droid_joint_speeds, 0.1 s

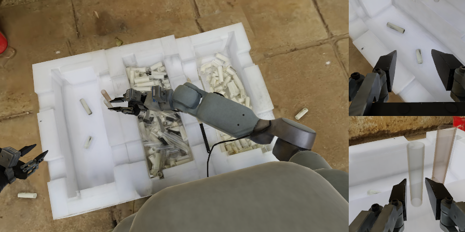R joints -35 72 -30 72 24 -2 -29, 466 195 235, 24 91 -34, 97 -26 0, 25. L joints 105 -46 -75 -107 -16 24 65, 334 424 336, 55 -43 -72, -63 -77 -1, 44. Camera 107 37 1185, 27 -6 -96, -23 -97 0

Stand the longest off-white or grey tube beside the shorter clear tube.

[-0.04, -0.17, 0.02, 0.20, 0.05, -0.04, -0.01, 0.75, -0.26, 0.78, 0.64, 0.21, 0.21, -0.34, 0.17, 0.60]
